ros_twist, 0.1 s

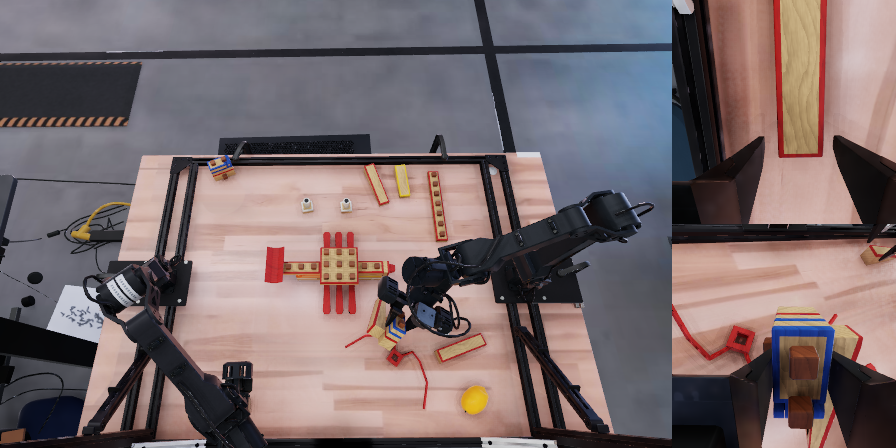R -135 -121 121, -48 51 -72, 40 85 34, 31. L -298 224 38, 0 0 -100, 100 4 0, 49. Camera -301 15 1024, 42 0 -91, -1 -100 0

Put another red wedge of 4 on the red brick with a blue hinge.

right_twist: {linear: {x: 0.000, y: 0.000, z: 0.000}, angular: {x: 0.00, y: 0.00, z: 0.00}}
right_gripper: {position: 0.000}
left_twist: {linear: {x: -0.002, y: 0.003, z: -0.018}, angular: {x: 0.00, y: 0.00, z: 0.00}}
left_gripper: {position: 0.050}
